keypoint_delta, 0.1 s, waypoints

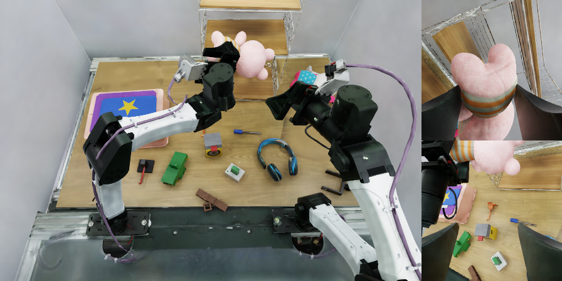R 177 527 410, -41 23 88, 84 47 27, 82. L 24 527 594, -18 -3 98, 31 -95 3, 67. Camera 861, -2 87 49, 100 2 0

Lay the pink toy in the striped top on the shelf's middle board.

R501500500499499500498499500 L501493500487534498515458502
